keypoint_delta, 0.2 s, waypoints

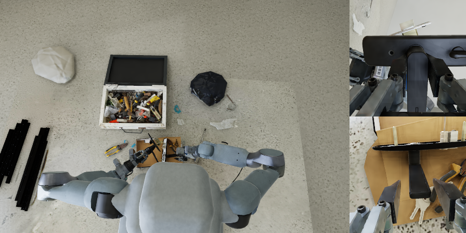R 21 1415 184, -59 81 0, 7 5 100, 42. L -115 1236 207, 79 -3 62, -24 -93 27, 22. Camera 1502, 1 95 31, 100 -1 0

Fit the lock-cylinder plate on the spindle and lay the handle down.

R489514501499500495500500504 L500500500505520494495480506
